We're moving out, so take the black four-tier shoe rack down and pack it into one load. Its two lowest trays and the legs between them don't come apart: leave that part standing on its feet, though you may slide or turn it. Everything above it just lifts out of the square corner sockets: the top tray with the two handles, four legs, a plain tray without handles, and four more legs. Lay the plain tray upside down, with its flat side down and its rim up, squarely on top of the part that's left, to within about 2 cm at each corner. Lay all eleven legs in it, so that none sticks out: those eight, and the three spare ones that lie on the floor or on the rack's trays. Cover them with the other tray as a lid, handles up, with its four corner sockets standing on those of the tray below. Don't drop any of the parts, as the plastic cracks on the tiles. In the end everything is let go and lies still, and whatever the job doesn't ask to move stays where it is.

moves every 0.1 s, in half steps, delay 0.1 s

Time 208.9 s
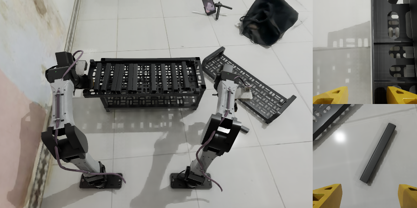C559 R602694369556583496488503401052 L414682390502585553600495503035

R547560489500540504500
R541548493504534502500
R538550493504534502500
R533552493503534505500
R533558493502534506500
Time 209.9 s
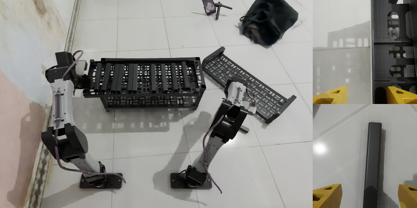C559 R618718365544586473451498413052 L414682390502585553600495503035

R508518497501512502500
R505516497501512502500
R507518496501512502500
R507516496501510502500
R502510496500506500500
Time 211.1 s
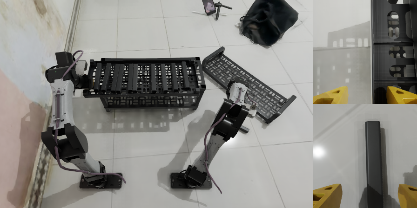C559 R620722364541586470444498417052 L414682390502585553600495503035

R498494501
R498494501
R497494502
R498494501
R498494501
R498494501
R498494501
R498494501
R498494501
R497494502
R498494501
R494506494497498499500
R491520486496498500500
R493536481
R492546477494498502500
R496554474494498502500
R499560472494498502500
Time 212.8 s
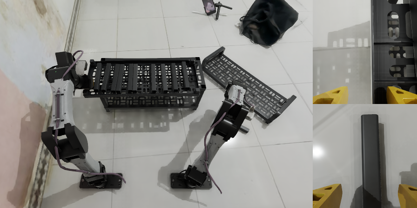C559 R619728363541586469444497417052 L414682390502585553600495503035

R498544475494498502500
R497544473490496504500
R497546476492496503500
R497542476490496504500
R497538476489498505500
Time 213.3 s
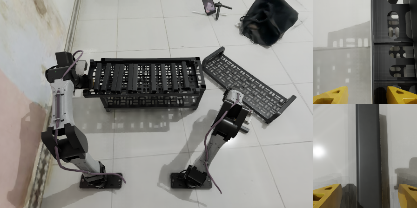C559 R620736361541586470445498417052 L414682390502585553600495503035

R497534481490498504500
R497530481492498503500
R496532479492498503500
R492532477490498504500
R489530476490498506500
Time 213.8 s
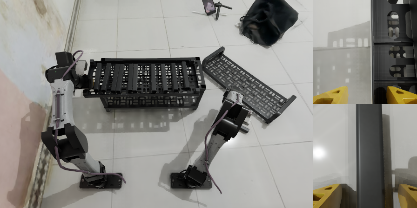C559 R621737361543585471445499417052 L414682390502585553600495503035

R487530475489498509500
R485530476489500509500
R488514489494498506476
R494498502500498504476
R494498502500498504488
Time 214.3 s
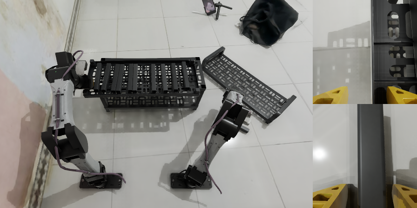C559 R621737361544585471445500417035 L414682390502585553600495503035

R494498502
R494498502
R494498502
R494498502
R496498500
R496500500
hold
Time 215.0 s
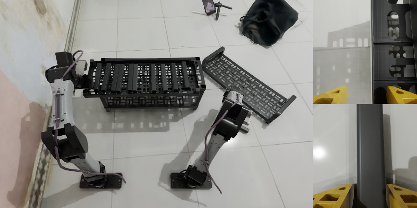C559 R621737361543585471445499417029 L414682390502585553600495503035

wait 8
R496500500500500500495
R497500499500500500495
R497498499500500500494
R499500498500500500494
R499500498500500500494
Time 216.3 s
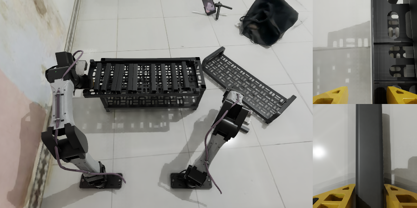C559 R621737361543586471445499416023 L414682390502585553600495503035

R499498498500500500494
R499500498500500500495
R499500498500500500495
R500486500502500499507
R502474503
R502448506505500497500
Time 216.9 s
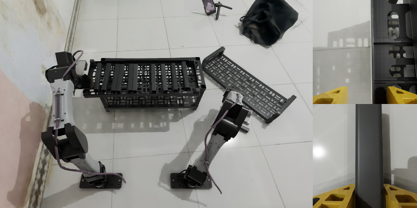C559 R620737361542586470446498416022 L414682390502585553600495503035

R504424514509498492500
R496400517510490486500
R488384515508484483500
R467384507505472482500
R452392500502464480500
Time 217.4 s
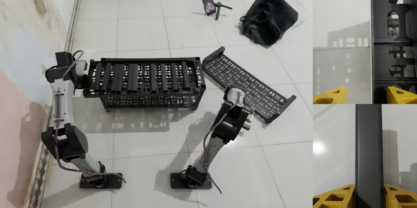C559 R617726361542587474450499414022 L414682390502585553600495503035

R443394489499458477500
R442394487499456477500
R443394484501454476500
R443394482504454476500
R444398479504454476500
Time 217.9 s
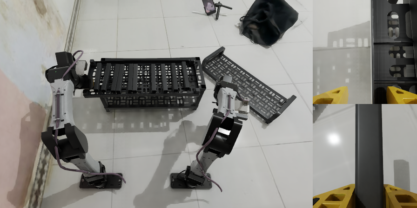C559 R601705362553584493477506403022 L414682390502585553600495503035

R443404482504454476500
R442412487503454479500
R440418488503454482500
R438416496505454482500
R434414504508454483500
